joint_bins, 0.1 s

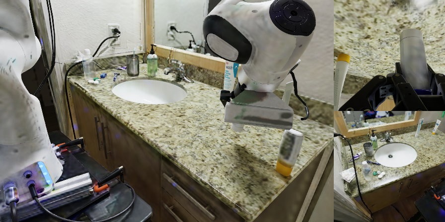R joints -41 14 -10 -122 57 125 -121, 468 -351 103, 56 38 -73, -53 85 4, 35. Camera -98 -579 373, 66 61 -43, 68 -73 2

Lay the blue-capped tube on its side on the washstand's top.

132 128 126 130 112 128 148 0
